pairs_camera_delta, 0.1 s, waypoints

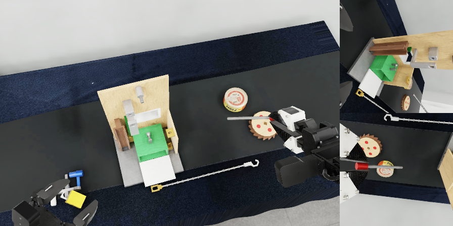R 281 15 918, -20 -26 94, -25 -92 -31, 17. L -217 192 878, 51 -48 71, 82 51 -25, 84. Camera 1007, 0 -44 -90

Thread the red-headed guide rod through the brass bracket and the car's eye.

R: position x=-71 y=-14 z=-46 rotation rx=+7.8 ry=+5.6 rz=-29.4 grip=-17 | L: position x=+0 y=+0 z=-1 rotation rx=+0.1 ry=-0.1 rz=+0.2
